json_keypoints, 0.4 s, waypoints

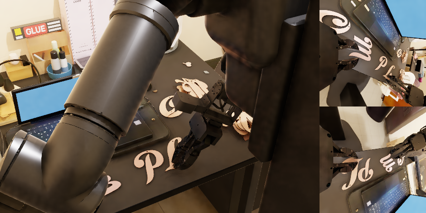R 175 82 52, 12 52 -85, 97 -24 0, 14. L 198 335 33, 36 -57 -74, -84 -54 0, 31. Camera -487 483 838, 70 -37 -61, -46 -89 0
{"right": {"points": [159.9, 20.3, 153.2, 158.2, 86.3, 51.6, 191.5, 78.1, 51.5]}, "left": {"points": [154.6, 403.2, 121.5, 176.5, 321.6, 32.5, 219.6, 349.0, 32.6]}}

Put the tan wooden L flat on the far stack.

{"right": {"points": [236.4, -49.8, 180.4, 240.3, 17.1, 80.4, 259.9, 13.1, 80.5]}, "left": {"points": [154.6, 403.3, 121.4, 177.1, 322.0, 32.5, 219.0, 348.7, 32.6]}}
